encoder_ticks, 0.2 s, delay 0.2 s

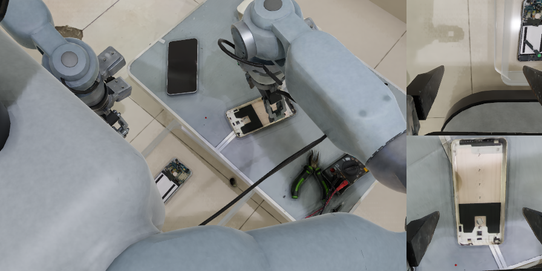R joints 15 57 -65 105 162 7 81, 414 -74 317, 8 -3 -100, -40 -92 0, 91. L joints -4 -31 92 -135 -127 -1 -66, 176 179 220, 5 0 -100, -3 -100 0, 83. Camera 33 -239 1126, 28 24 -93, 66 -75 0
2223,2692,1305,3241,3886,2127,2974,91,2004,1699,3092,515,600,2042,1293,83

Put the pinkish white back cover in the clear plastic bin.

2223,2692,1305,3241,3886,2128,2974,91,1999,1707,3093,511,601,2047,1298,85
